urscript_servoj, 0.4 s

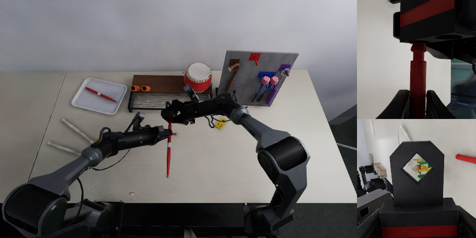R joints 26 114 -79 78 57 -19, 343 59 199, -1 91 -43, 0 -43 -91, 56. L joints -18 85 -36 -98 43 49, 277 59 185, 35 -82 -45, -1 -49 87, 12. Camera 0 0 850, 45 3 -89, 2 -100 -2
servoj([0.4566, 1.9935, -1.3844, 1.3616, 0.9961, -0.3388]) # right
rq_move(105) # right
servoj([-0.3194, 1.4808, -0.6217, -1.7133, 0.7583, 0.8496]) # left
rq_move(222) # left

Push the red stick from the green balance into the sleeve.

servoj([0.4581, 1.9921, -1.3827, 1.3621, 0.9995, -0.3394]) # right
rq_move(217) # right
servoj([-0.2761, 1.5689, -0.7261, -1.6692, 0.7865, 0.8240]) # left
rq_move(255) # left
